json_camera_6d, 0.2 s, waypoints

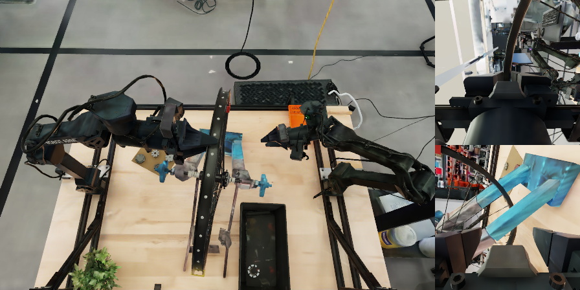R 171 -10 939, -90 22 37, 41 18 89, 66. L -12 -3 540, 99 12 -6, 0 40 92, 11. Camera 1033, 1 -42 -91
{"right": {"position": [0.171, -0.010, 0.939], "rotation": [-0.129, -0.959, 0.254, 0.409, 0.182, 0.894], "gripper": 0.066}, "left": {"position": [-0.012, -0.003, 0.540], "rotation": [-0.134, 0.909, -0.396, 0.005, 0.400, 0.917], "gripper": 0.011}}

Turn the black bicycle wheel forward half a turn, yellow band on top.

{"right": {"position": [0.132, -0.100, 0.958], "rotation": [0.049, -0.939, 0.341, 0.147, 0.344, 0.927], "gripper": 0.066}, "left": {"position": [0.008, -0.100, 0.618], "rotation": [-0.122, 0.595, -0.794, -0.081, 0.792, 0.606], "gripper": 0.009}}
